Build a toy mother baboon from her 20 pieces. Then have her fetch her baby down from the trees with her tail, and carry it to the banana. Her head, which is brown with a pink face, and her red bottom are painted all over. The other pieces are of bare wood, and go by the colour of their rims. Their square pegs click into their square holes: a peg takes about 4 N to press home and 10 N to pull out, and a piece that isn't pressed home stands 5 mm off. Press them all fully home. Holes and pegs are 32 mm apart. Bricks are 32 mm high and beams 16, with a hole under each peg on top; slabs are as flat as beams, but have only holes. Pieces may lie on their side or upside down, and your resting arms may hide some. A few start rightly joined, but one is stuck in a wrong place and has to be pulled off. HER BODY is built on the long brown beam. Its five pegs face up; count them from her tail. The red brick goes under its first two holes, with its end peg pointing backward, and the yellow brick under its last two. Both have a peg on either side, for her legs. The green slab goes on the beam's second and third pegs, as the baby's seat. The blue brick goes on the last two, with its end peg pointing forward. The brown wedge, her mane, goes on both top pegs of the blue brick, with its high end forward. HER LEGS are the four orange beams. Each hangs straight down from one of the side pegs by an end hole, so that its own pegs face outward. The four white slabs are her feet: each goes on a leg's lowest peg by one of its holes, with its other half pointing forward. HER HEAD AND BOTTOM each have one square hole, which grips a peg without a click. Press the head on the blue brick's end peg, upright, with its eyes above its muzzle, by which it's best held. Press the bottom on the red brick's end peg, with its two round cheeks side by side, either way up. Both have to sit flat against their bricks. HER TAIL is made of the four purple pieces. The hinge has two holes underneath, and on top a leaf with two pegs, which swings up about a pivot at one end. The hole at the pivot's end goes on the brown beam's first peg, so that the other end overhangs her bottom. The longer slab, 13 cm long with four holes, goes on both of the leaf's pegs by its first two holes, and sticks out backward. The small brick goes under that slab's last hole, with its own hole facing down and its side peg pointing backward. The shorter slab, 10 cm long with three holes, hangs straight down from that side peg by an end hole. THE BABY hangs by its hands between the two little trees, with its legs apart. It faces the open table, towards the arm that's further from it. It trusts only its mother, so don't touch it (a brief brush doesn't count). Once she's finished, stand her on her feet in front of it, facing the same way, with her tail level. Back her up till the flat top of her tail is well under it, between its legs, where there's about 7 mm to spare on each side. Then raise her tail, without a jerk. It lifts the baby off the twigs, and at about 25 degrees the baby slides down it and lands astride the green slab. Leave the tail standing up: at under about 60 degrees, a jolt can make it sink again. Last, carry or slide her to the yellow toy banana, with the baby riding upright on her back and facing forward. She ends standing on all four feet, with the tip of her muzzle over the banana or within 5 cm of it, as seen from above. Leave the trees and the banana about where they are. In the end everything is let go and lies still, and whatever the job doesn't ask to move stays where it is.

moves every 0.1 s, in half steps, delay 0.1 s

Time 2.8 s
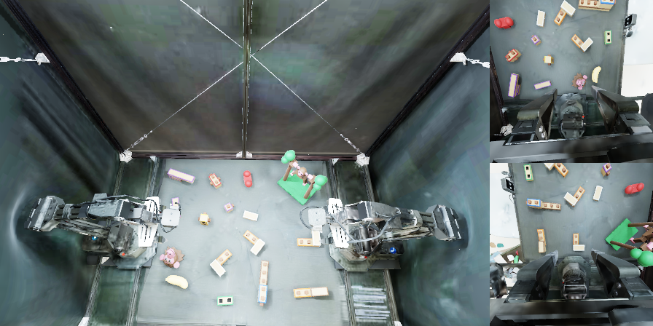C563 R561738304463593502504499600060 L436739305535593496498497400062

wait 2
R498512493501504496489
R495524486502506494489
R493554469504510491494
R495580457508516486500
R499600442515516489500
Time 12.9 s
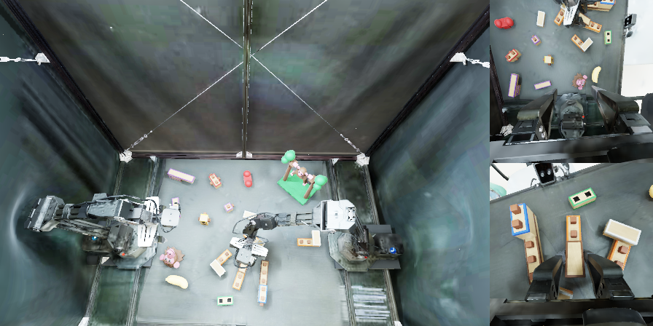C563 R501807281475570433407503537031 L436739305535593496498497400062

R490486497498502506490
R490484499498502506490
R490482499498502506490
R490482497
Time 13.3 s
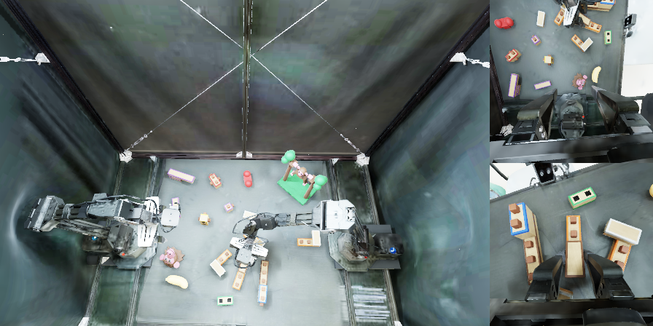C563 R500807281474570433407502538031 L436739305535593496498497400062

R490484497
R492484500
R494486500
R496488501
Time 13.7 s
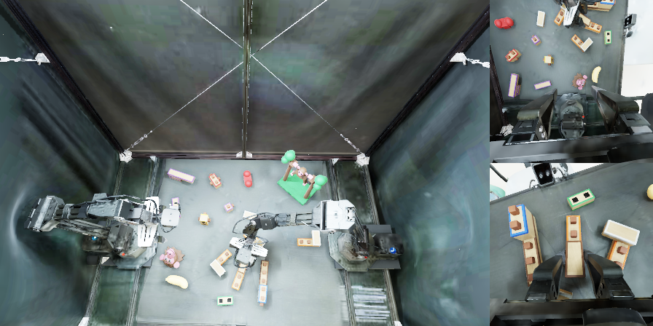C563 R500806281474569433408502538031 L436739305535593496498497400062

R496490499
R496492499
R498496501
hold
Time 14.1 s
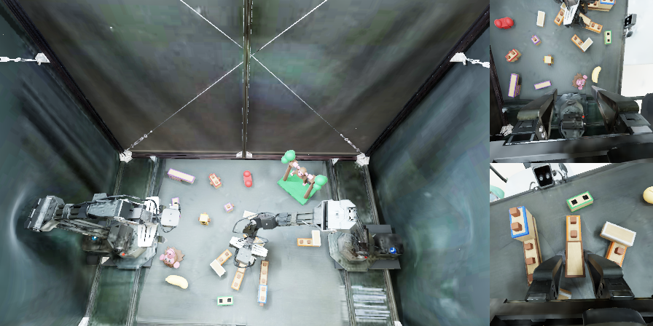C563 R500805281473569433408501538031 L436739305535593496498497400062

hold
R498504499
R498510501498498499490
R498516501
R498522501
R499522502
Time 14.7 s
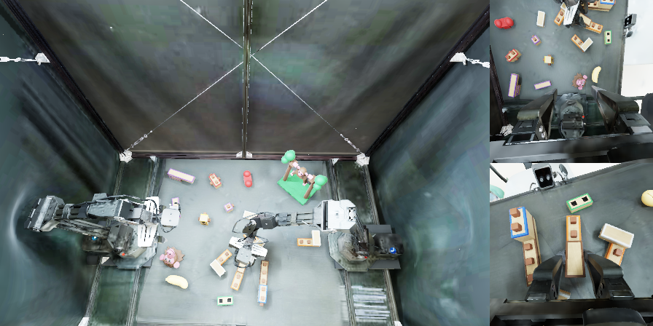C563 R499805281473568432407500537031 L436739305535593496498497400062

R501520502
R499516504
R501516502
R501516502
R501516502
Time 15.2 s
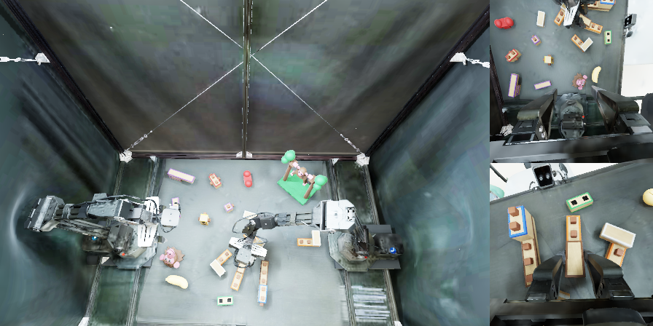C563 R499806281473568432407500537031 L436739305535593496498497400062

R501512502
R501508502
hold
hold
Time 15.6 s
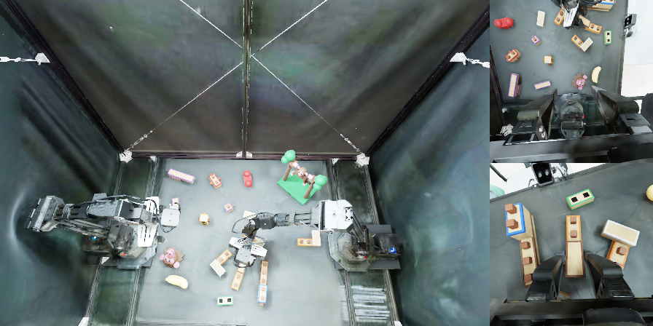C563 R499808281474568432407501537031 L436739305535593496498497400062

hold
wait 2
L484498500500500500489
L469498500502502501489
L451500500504506501494
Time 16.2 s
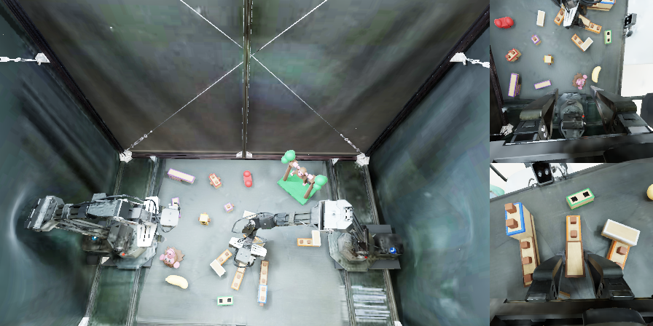C563 R499808281474568432407501537031 L434738306535593497498497400052

L438504498504512501500
L464512497511528505500
L493518496516542508500
L545532485524560512500
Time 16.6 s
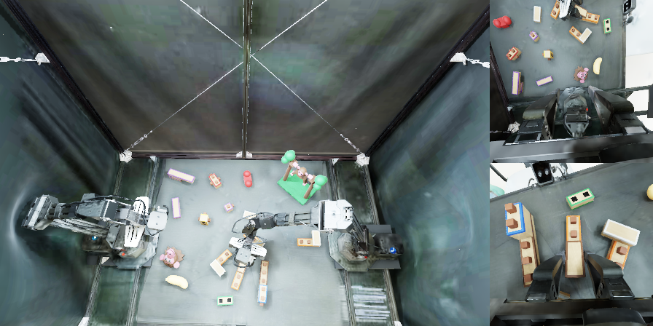C563 R499808281474568432407501537031 L428740305533594497477505403052

L587544477529568516500
L610556465532576519500
L618558458531578516500
L616564452528580513500
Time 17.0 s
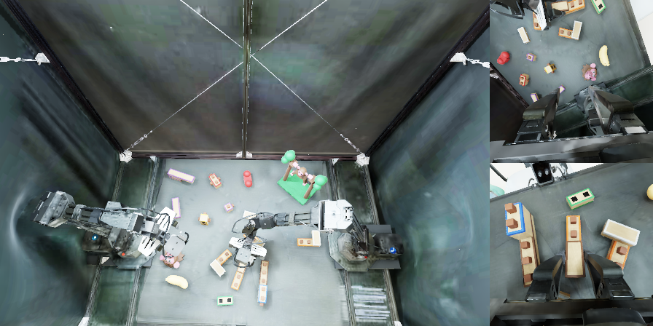C563 R499808281474568432407501537031 L445751299520598503433516428052

L611570448526580513500
L602578442525580515500
L595584436525580515500
L586592433523580514500
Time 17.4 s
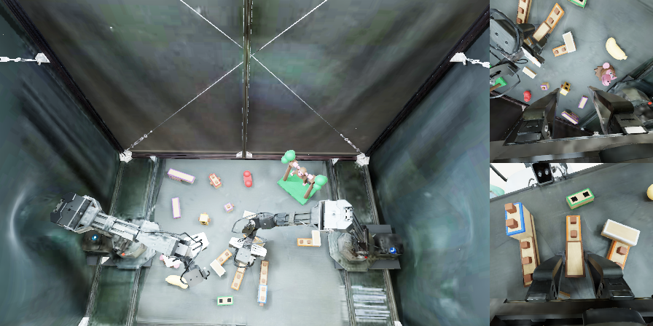C563 R499808281474568432407501537031 L462767290511599511404514474052

L578596431521580516500
L570600431521578516500
L568600431519576515500
L576584439515560512500
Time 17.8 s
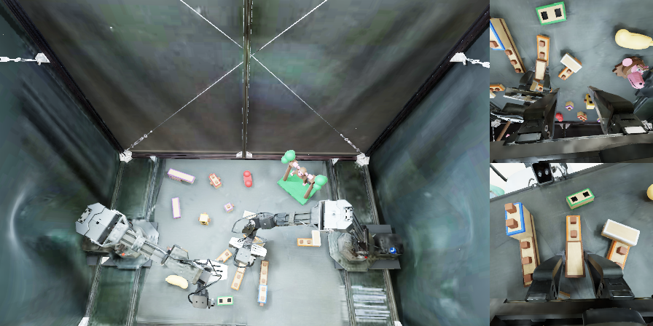C563 R499808281474568432407501537031 L473785280506598519402502519052

L585570450512544509500
L591548470505520503500
L592534487
L574522501501496496500
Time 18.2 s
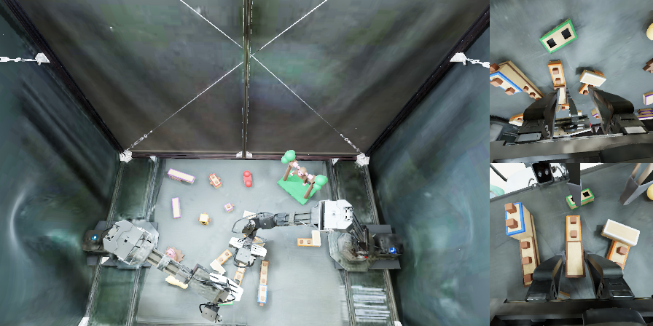C563 R499808281474568432407501537031 L487798273504597523407495538052

L555516512501494496500
L531504508499496496500
L519496505497496495500
L514488504497498495500
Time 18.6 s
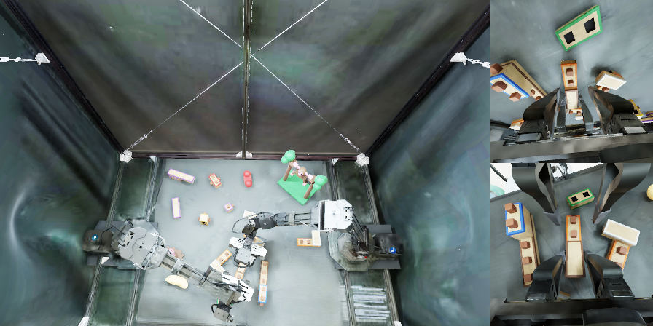C563 R499808281474568432407501537031 L492803274503597525407494536052

L512482501497498495500
L510480503497498495500
L510480503497498495500
L510480503497498495500
L510480503497498495500
L508480500497498495500
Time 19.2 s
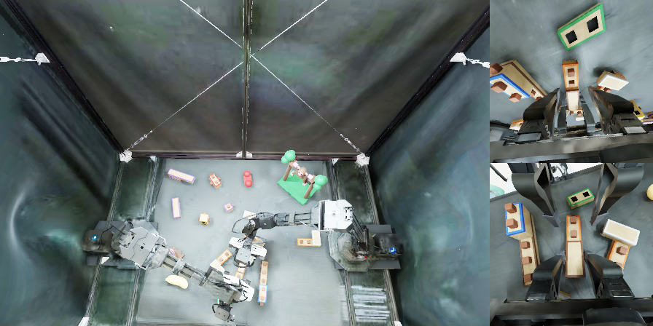C563 R499808281474568432407501537031 L493803275503597524407494535052

L504484499
L502486499
L502486499
L502488499
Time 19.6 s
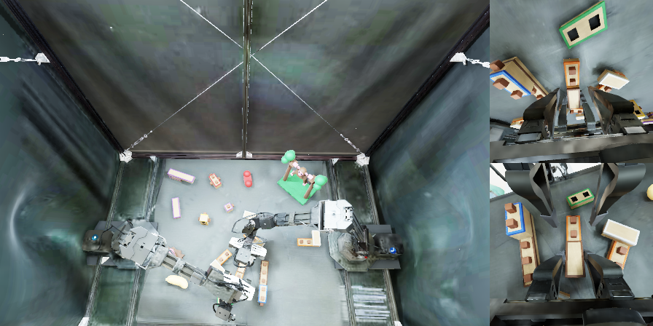C563 R499808281474568432407501537031 L494802275504597524406496535052

L502494501
hold
hold
hold
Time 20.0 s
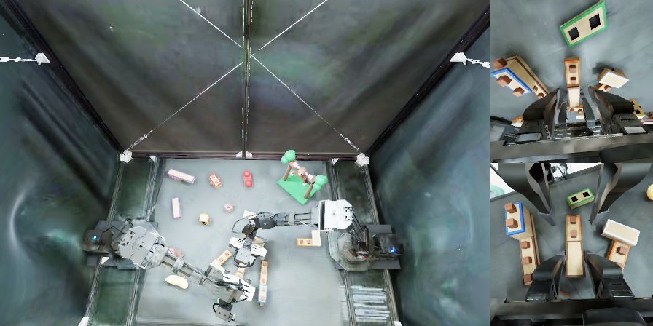C563 R499808281474568432407501537031 L494802275505597524406496535052

hold
L499516502
L503530505
L499544510
L496556515503496505500
L492562514505496505500
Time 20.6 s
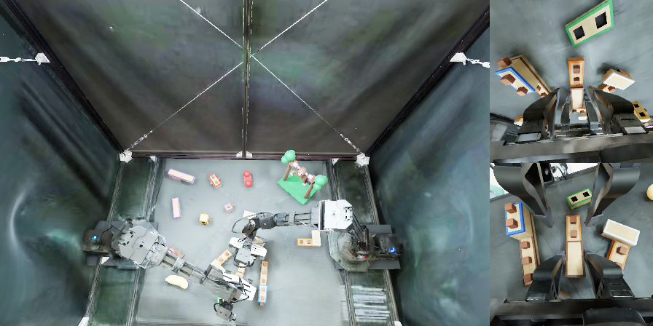C563 R499808281474568432407501537031 L496804275508597522406500535052

L490564516504498507500
L489554512504498507500
L489546512504498507500
L487538511504498507500
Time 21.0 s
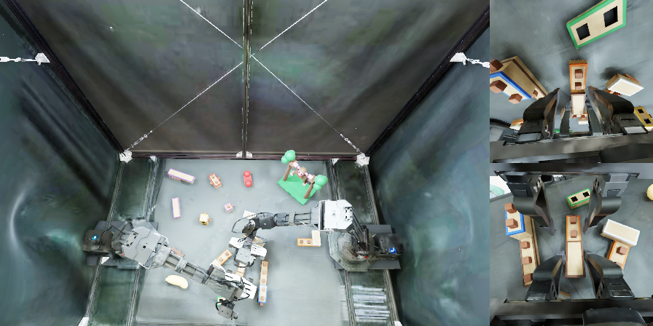C563 R499808281474568432407501537031 L497808276508597522406500534052

L485534509504500507500
L487530509504498507500
L487530509504498507500
L485530509504500507500
L488528507504500507500
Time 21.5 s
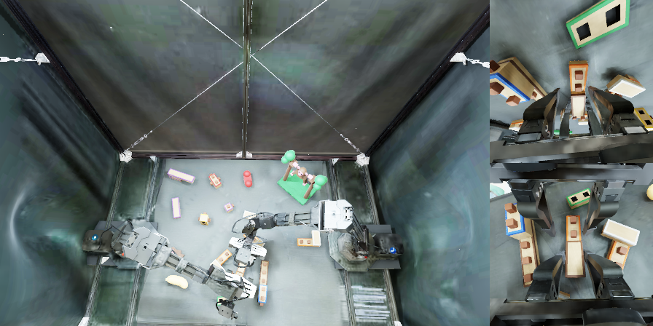C563 R499808281474568432407501537031 L496810276507597523406499534052

L490522506502498507500
L493514504
L496506501
L498504501
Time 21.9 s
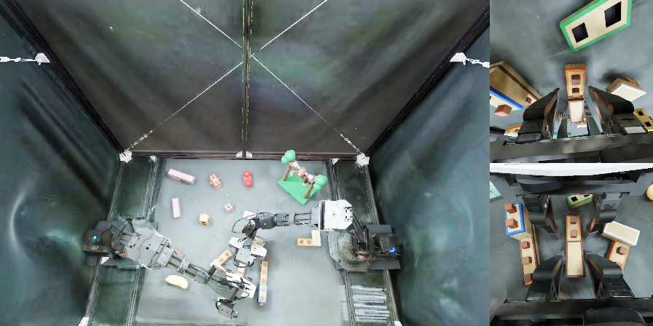C563 R499808281474568432407501537031 L495812277505597524406496534052

hold
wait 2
L500500500500502500460
L500500500500500500460
L500500500500500500462
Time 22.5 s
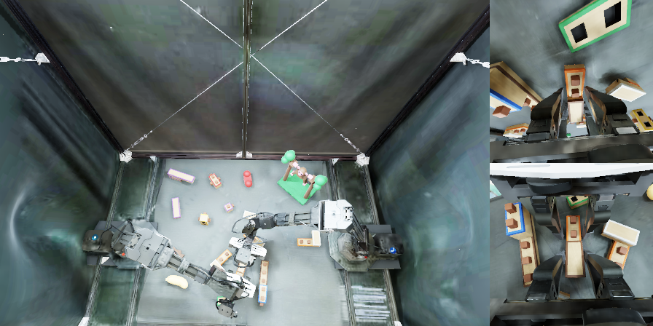C563 R499808281474568432407501537031 L495813277504597524406496534030

L501500498501500498470
L500498500501500498470
L501498498500500500470
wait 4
R497492497 L498504499
R495486497498500501490 L496508499
R493480496 L494512498499500502490
R491476494497500503490 L492518500
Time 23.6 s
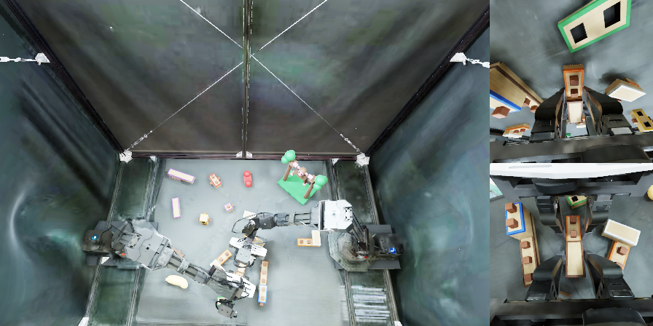C563 R499808281474568432407501537031 L495813277504597524406496534030

R489470493497500505490 L490520499499500504490
R486466492494500507490 L488524499500500506490
R486460492496500507490 L488524499500500506490
R487456493497500505490 L488522499500500506490
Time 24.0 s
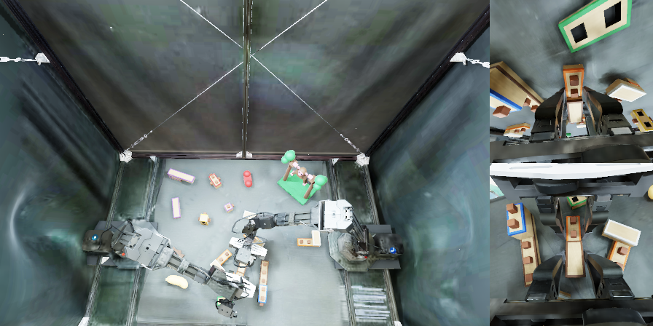C563 R499808281474568431407502537031 L495812277505597524406496534030

R487454493497500505490 L485524500500500506490
R487456493498500506490 L487524501500500506490
R489468493 L491516502
R498480493 L494510498499500504490
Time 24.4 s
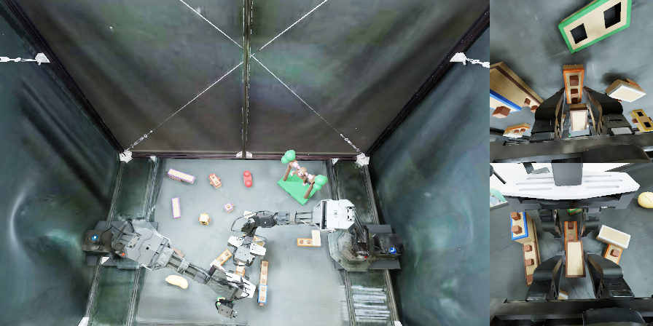C563 R498803281472567431407501538031 L495813277505597524406496534030

R500484494 L496508501499500502490
R500486494 L498504499
R500486494 L500498500500500500490
R502490494
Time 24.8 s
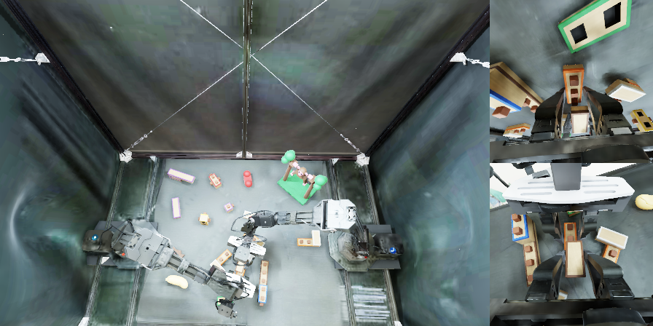C563 R497802281472566431407501538031 L495813277505597524406496534030

R501494496
hold
hold
hold
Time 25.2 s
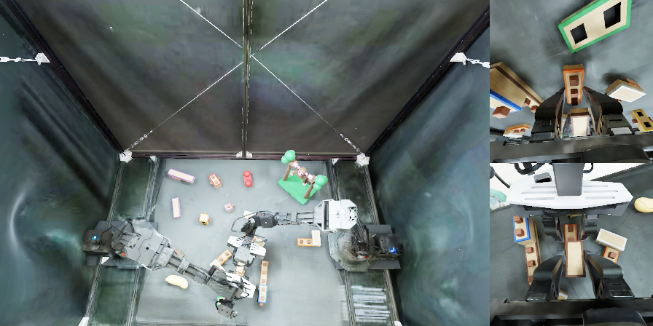C563 R498801280472566431407500537031 L495813277505597524406496534030

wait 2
R501496502 L500498500500500500517
R503492505 L500500500500500500517
R510480517 L502500501500500500514
R518470527
R546470537500508494490 L502494499
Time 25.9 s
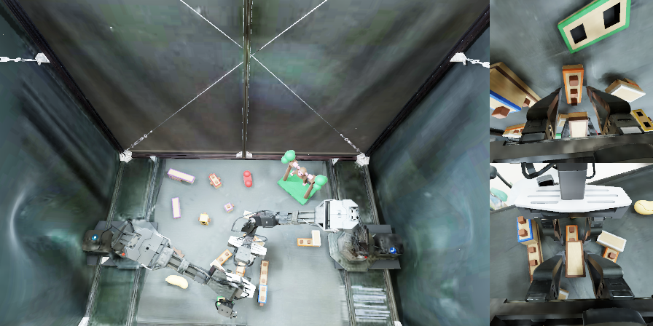C563 R500796282472566430407500536031 L495813277504597524406496534045

R572478539501512488490 L501490498
R594494520501516473490 L500474494
R605510501500518461490 L501458490
R600522474502520443490 L486440484499504498500
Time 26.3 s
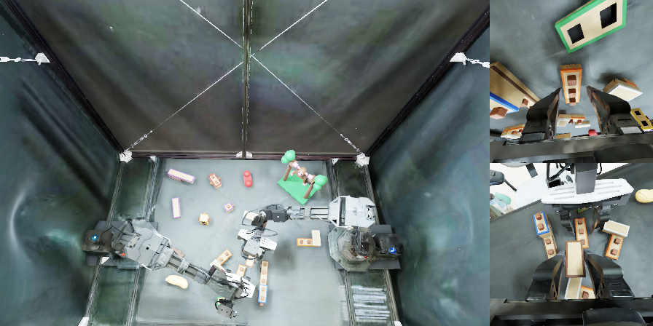C563 R512793285475570433411511545031 L493812277502597525406493532045

R589528459505520433490 L471428476497508495500
R578530448513520427490 L436440475492512500500
R569528450520522425490 L406462480486512507500
R560524460529528429490 L389492483471502515500
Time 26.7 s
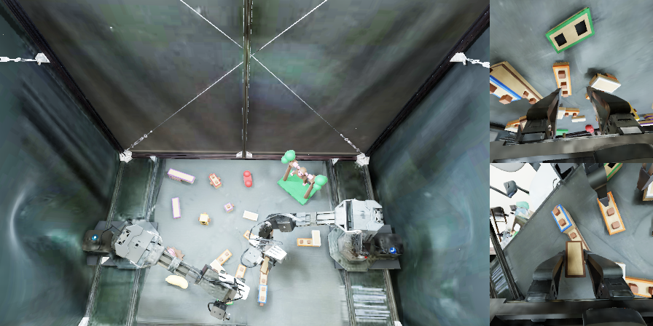C563 R525796277498580440433543560031 L484803274502598521407494537045

R554528467537530431490 L382510486460494520500
R547528477545534437490 L395514481443478522500
R544526482552534441490 L413510477432466524500
R538524489558538451490 L442496470427454520500
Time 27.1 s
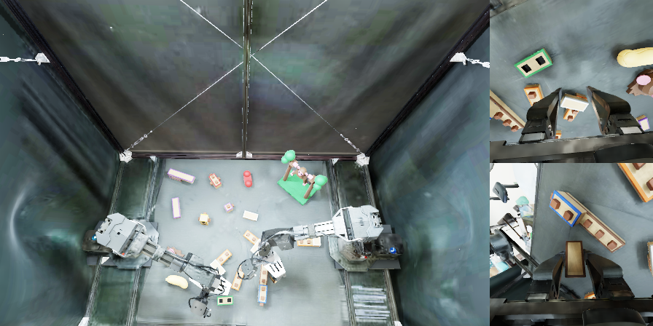C563 R533798271520589460470544585031 L465806270487599489405491530045

R534522495563540456490 L460484465426448514500
R528518497566544468490 L483470469426444506500
R521514499571546475490 L500460475430440500500
R514512502574548486490 L525454492437434494500
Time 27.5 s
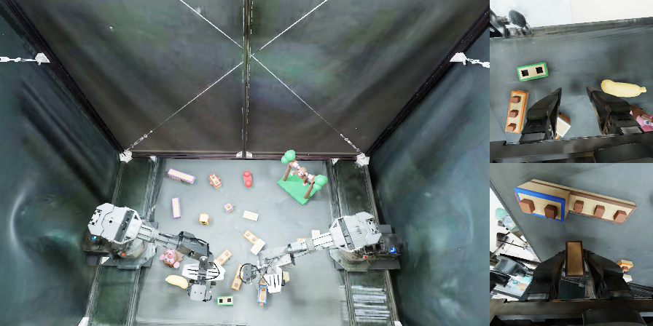C563 R538800270533594493511503599031 L461801264496580440400493497045

R509508504574548492490 L540450506442432491500
R501504502573548505490 L564456517454440488500
R497500503573548513490 L585460524462450486500
R493498502573548523490 L595472516476468488500
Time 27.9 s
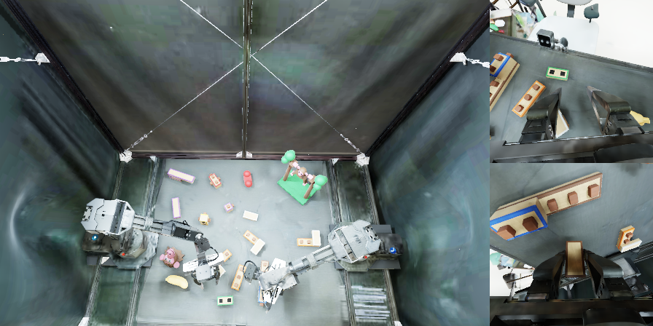C563 R539799270532592524545463581031 L473792266525560424406496466045

R489494501571548529490 L599484507484482490500
R484490498567546538490 L583492499492494492500
R483486495563546543490 L563496496496498493500
R479482493557544550490 L538500497
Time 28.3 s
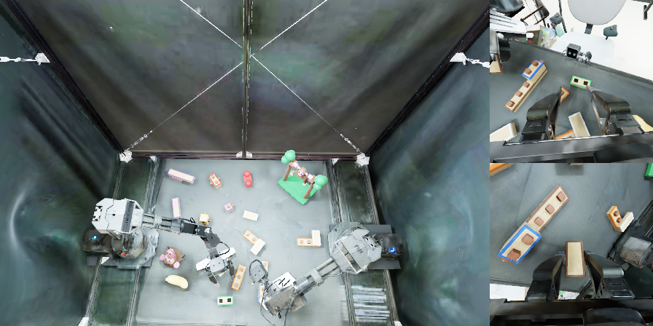C563 R536796269524585547574453548031 L485791266531556423408498461045

R478478490554542555490 L519502499
R472476487548542560490 L509502498
R467472483544540563490 L507500498
R451482483535538555490 L507502498
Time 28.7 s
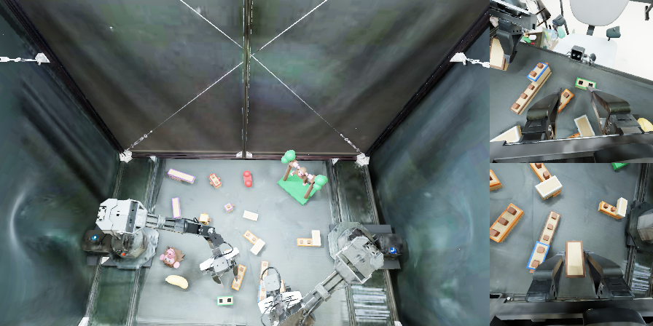C563 R531788266509575566598482508031 L487791266532555423408499461045

R436490483527538546490 L507502498
R429514494519532530490 L505502497
R431532503512526518490
R450544510508518508490
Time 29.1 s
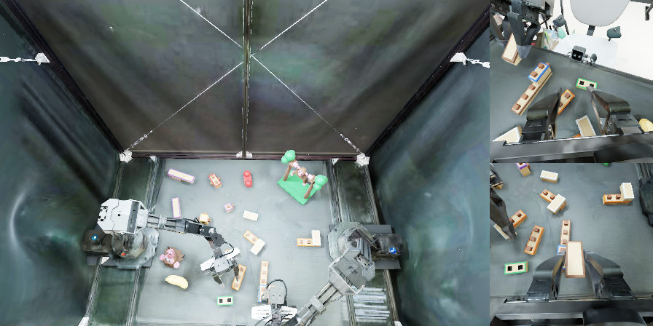C563 R521789263508571570599501488031 L488791266532555423408499461045

R467548516505510503490
R484538512506504500490
R491528510
R493518511
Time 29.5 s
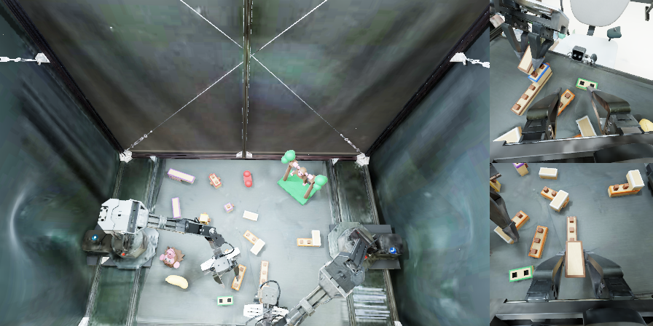C563 R519793263509570570599501485031 L488791266532555423408499461045

R493514511
R493512511
R493512511
R493510511
R495510511
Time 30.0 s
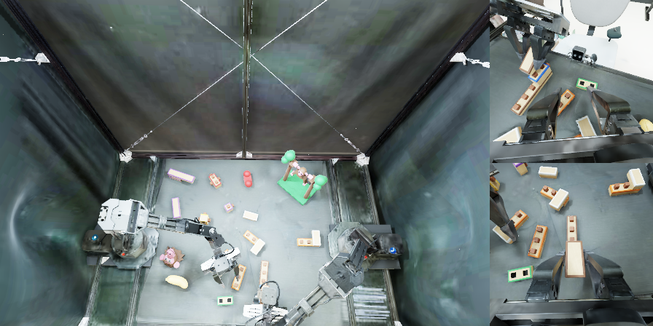C563 R519794263510570571599501485031 L488791266532555423408499461045

R496508507
R496504507
R498502506
hold
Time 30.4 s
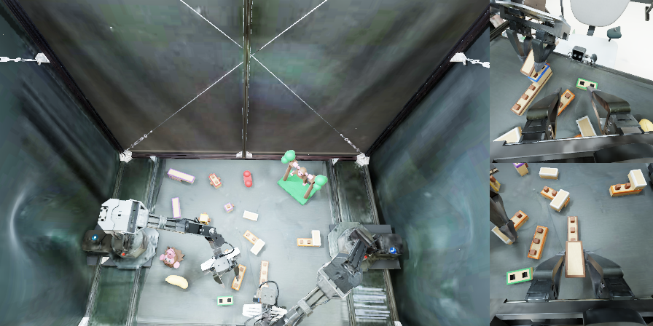C563 R518795264510569572599502485031 L488791266532555423408499461045

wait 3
R501504498
R499506496
R499506496
R497504495
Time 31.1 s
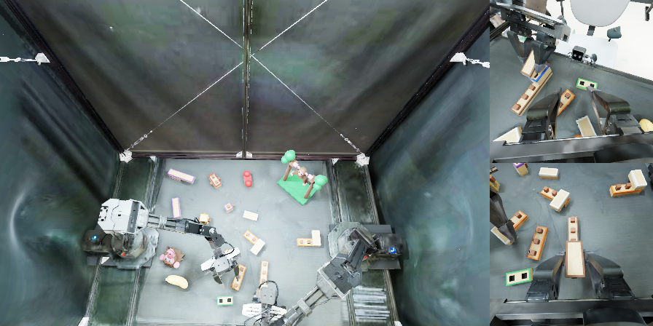C563 R518796264510569572599501485031 L488791266532555423408499461045

R497504495
R497504495
R499504496
R499504498
